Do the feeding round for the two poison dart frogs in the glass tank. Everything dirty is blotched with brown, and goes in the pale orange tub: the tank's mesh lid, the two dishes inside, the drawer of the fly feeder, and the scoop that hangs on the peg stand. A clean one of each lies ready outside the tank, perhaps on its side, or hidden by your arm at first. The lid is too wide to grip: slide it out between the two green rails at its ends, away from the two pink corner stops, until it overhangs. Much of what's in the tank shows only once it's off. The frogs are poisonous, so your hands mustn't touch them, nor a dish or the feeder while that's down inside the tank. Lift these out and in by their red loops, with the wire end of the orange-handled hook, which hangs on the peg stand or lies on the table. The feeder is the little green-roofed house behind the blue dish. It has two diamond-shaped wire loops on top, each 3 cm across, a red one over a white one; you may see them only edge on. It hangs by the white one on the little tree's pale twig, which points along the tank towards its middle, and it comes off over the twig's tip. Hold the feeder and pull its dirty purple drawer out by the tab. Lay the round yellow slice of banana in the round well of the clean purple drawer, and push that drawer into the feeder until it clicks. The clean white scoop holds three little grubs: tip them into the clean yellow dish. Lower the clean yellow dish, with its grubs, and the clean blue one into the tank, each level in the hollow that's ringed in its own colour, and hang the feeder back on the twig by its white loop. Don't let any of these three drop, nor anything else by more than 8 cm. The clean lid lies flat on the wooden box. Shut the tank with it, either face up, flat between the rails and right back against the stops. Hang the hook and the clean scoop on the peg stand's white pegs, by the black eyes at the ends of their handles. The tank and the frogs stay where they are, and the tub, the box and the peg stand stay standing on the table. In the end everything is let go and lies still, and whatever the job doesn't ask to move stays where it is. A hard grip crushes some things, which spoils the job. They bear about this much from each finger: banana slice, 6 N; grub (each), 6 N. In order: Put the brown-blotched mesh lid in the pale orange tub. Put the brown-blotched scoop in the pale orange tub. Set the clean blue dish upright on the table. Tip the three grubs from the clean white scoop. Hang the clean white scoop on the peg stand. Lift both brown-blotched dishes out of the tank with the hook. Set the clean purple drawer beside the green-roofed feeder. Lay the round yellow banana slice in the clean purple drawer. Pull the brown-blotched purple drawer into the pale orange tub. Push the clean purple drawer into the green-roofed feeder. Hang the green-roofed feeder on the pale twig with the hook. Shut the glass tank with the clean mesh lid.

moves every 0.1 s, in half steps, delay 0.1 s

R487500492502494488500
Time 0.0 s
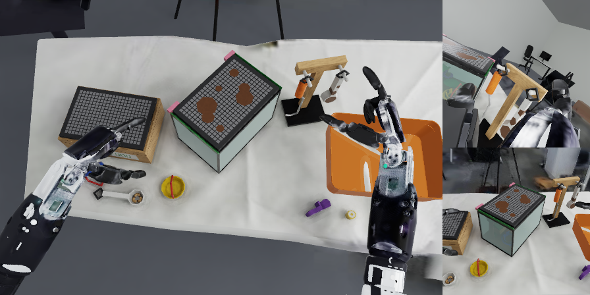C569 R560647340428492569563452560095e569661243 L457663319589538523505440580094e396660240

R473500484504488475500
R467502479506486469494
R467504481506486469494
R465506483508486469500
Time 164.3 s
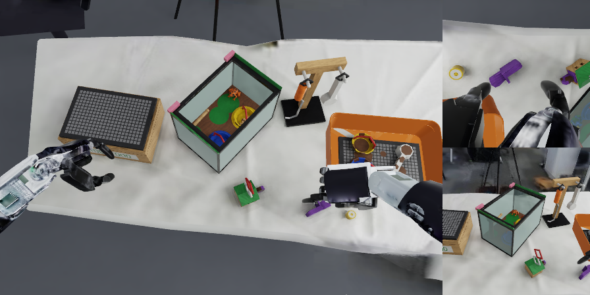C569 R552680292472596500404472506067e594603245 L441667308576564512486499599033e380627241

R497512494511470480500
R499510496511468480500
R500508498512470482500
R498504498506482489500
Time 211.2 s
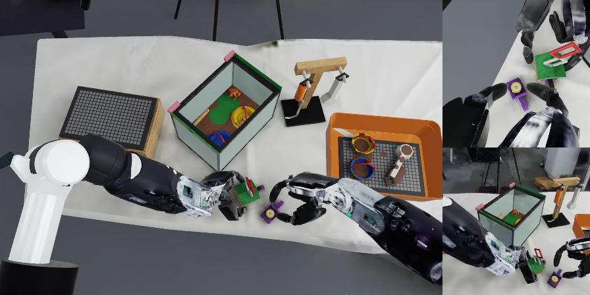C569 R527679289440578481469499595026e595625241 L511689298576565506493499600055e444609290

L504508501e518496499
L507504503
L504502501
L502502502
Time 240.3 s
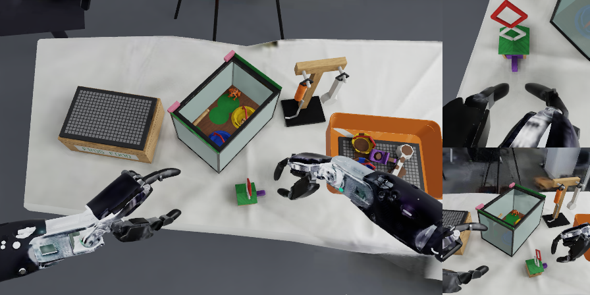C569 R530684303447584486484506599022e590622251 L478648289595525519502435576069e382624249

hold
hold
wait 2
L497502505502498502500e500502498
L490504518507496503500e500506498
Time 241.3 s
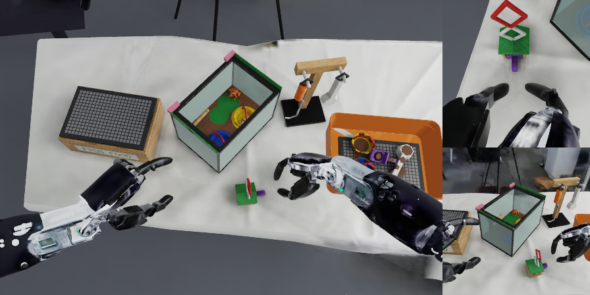C569 R530684303447584486484506599022e590622251 L474649296593529524505427568069e382626247

L435542570524484527500e500524484
L424550572523484531500e499526482
L413556569521482533500e499526480
L404562562518482538500e499526478
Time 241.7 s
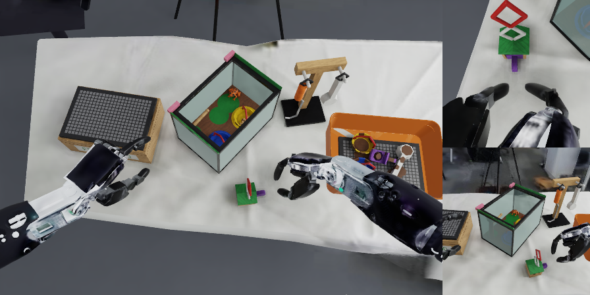C569 R530684303447584486484506599022e590622251 L459658312581541542516416552069e382631244

L400562551512482539500e499524476
L399560541507480537500e501522476
L403556530505482534500e501518478
L416550520502484530500e499514482
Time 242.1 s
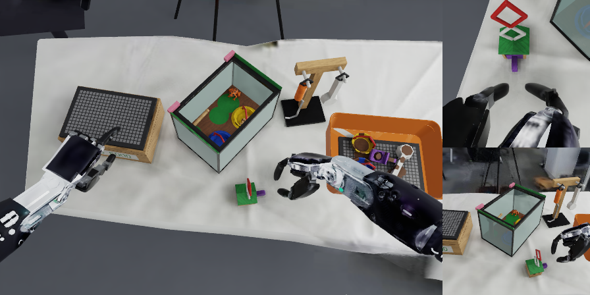C569 R530684303447584486484506599022e590622251 L438670322561557555533418547069e382635239

L435538511499488522500e500510486
L462524505500494512500e501508492
L484510502e501504496
hold
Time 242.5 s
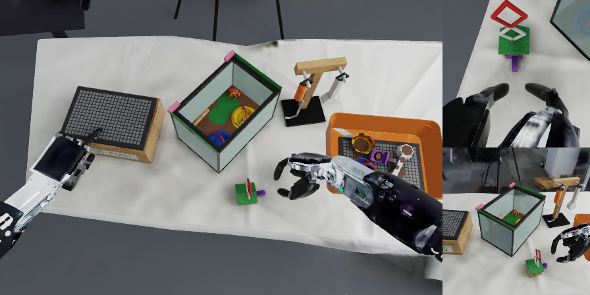C569 R530684303447584486484506599022e590622251 L427676324548564559541423549069e382637237

hold
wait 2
R509488517503512508500
R515474534506522515500
R525468545507530517505
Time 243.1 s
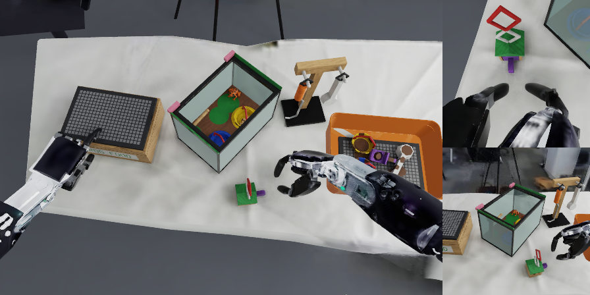C569 R531682306443582490489504599022e590622251 L427677324548564559541423549069e382637237

R525466547507532519505
R525464547509532519506
R525466547509532519505
R525466547507532519506
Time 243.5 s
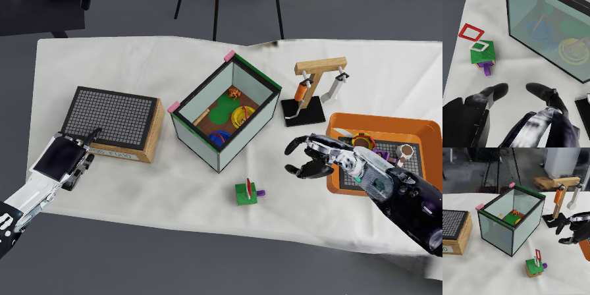C569 R535674316432573509511498599025e592623248 L427677324548564560541423549069e382637237

R525466547507532519505
R523466547507534521505
R523466547507534521505
R523466545507532519506
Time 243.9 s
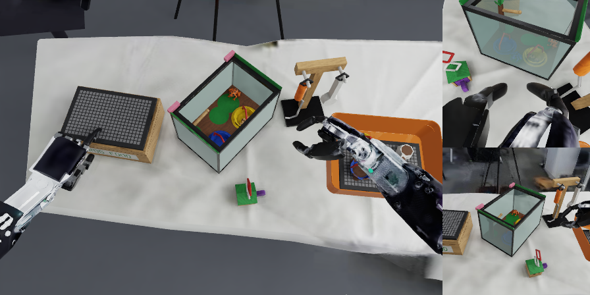C569 R540666326427561530535496593027e592624246 L427677324548564560541423549069e382637237

R519466546509530519505
R519468548509530521500
R519468548507532521500
R516472542505528520500
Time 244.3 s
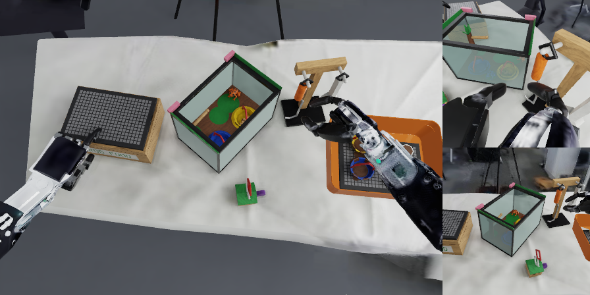C569 R545657336428548551556496583029e592627247 L427677324548564560541423549069e382637237

R513474536507524517500
R507490519503514510500
hold
R500506498
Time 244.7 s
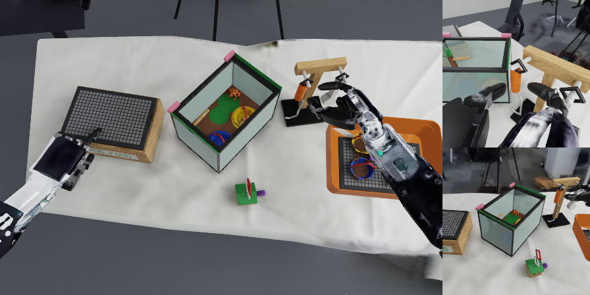C569 R547653342432539562567499574029e590629248 L427677324548564560541423549069e382637237

R500504500
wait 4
R491506507
R484510514
R478508515
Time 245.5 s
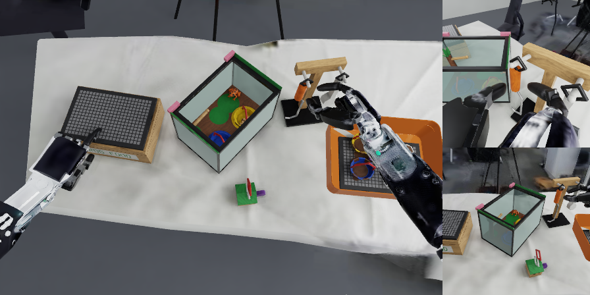C569 R547654343432539562568500574029e590630248 L427677324548564560541423549069e382637237

R482506513
R486506512
R489504510
R489502508
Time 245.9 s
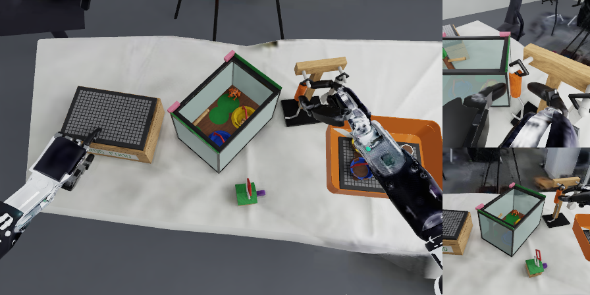C569 R543656345432539562568500574029e587631251 L427677324548564560541423549069e382637237

R491502507
R491502507
R491502507
R493500505
